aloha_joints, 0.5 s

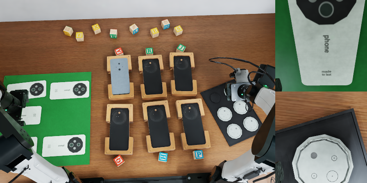R joints -27 102 51 -14 -13 -27, 353 -384 38, 47 0 -88, 5 -100 2, 67. L joints 36 112 77 -55 1 -53, 283 456 51, -1 -1 -100, 100 0 -1, 91. Camera 17 32 916, 36 -2 -93, -4 -100 0
[0.628, 1.961, 1.347, -0.968, 0.012, -0.929, 0.90, -0.465, 1.775, 0.887, -0.241, -0.219, -0.477, 0.66]

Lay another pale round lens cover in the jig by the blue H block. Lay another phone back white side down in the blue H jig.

[0.625, 2.018, 1.300, -0.863, 0.013, -0.934, 0.89, -0.464, 1.830, 0.890, -0.242, -0.214, -0.478, 0.67]
